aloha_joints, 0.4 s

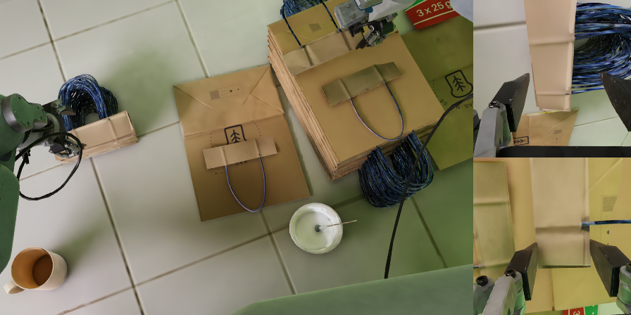R joints 15 50 -75 64 12 -5 -56, 576 -250 227, 8 15 -98, 96 27 12, 47. L joints 44 -54 -8 -72 -147 -11 -64, 510 310 122, 25 -21 -95, 96 18 21, 66. Camera 109 51 1201, 26 -4 -96, -16 -99 0
[0.776, -0.940, -0.138, -1.264, -2.557, -0.188, -1.110, 0.66, 0.259, 0.874, -1.313, 1.121, 0.211, -0.082, -0.982, 0.47]

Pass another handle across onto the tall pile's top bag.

[0.788, -0.961, -0.167, -1.249, -2.537, -0.175, -1.114, 0.66, 0.254, 0.842, -1.326, 1.061, 0.198, 0.014, -0.991, 0.34]
